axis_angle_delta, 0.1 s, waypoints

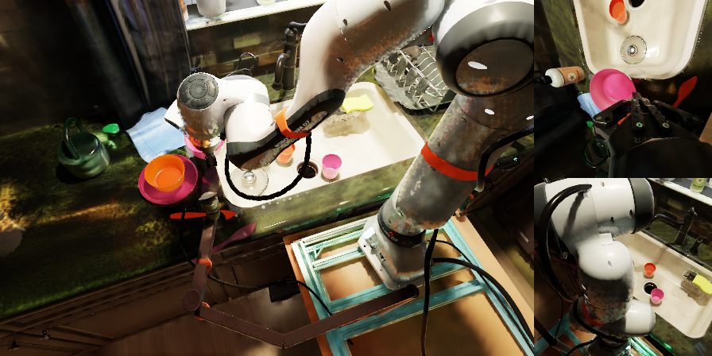R 303 459 136, 35 5 -94, -94 -1 -35, 4. Camera -244 431 825, 52 -13 -84, -25 -97 0

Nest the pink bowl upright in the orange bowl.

position: 0.1 2.9 0.3; rotation: -0.42 0.12 0.90 5.6; gripper: 0.1
